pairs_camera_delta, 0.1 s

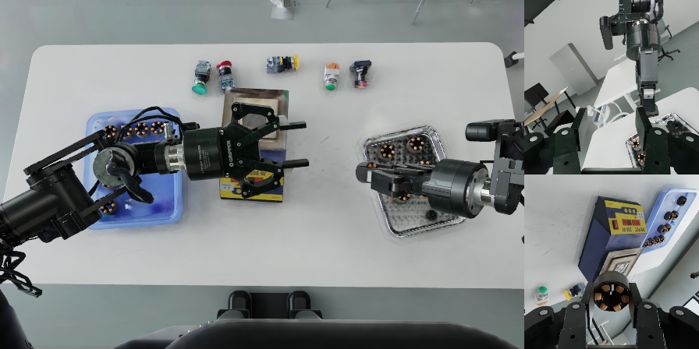R 178 -4 628, -62 -16 77, -78 13 -61, 34. L 56 -44 562, 99 -11 1, 10 96 28, 52. Camera 859, -3 -28 -96

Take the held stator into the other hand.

R: position x=-20 y=-14 z=-23 rotation rx=+3.0 ry=-5.8 rz=-0.4 grip=-13 | L: position x=+0 y=+0 z=+0 grip=-1
